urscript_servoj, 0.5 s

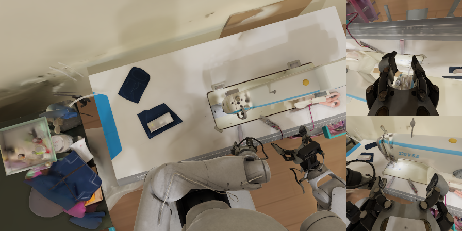R joints -145 -85 127 -131 -64 -37 1, 247 -344 203, 92 25 -30, 26 -97 -1, 121. L joints 10 -113 27 -78 86 -55 -36, 240 -207 68, 29 -21 -93, 11 98 -18, 36. Camera 370 56 1132, 6 -2 -100, -28 -96 0
servoj([-2.5227, -1.4789, 2.2184, -2.2921, -1.1206, -0.6466, 0.0194]) # right
rq_move(0) # right
servoj([0.1683, -1.9742, 0.4724, -1.3617, 1.5014, -0.9575, -0.6349]) # left
rq_move(178) # left

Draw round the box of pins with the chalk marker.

servoj([0.1326, -2.0189, 0.5204, -1.3334, 1.5101, -0.9218, -0.5909]) # left
rq_move(181) # left
